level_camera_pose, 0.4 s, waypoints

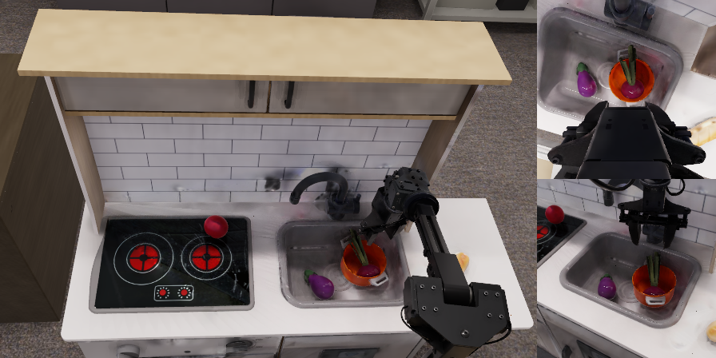R 251 762 492, -4 100 3, 93 3 37, 42. Camera 858, 6 78 62, 100 -8 0
R563690373496600503593503537042

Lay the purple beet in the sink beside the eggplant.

R558705382510598481586501551042
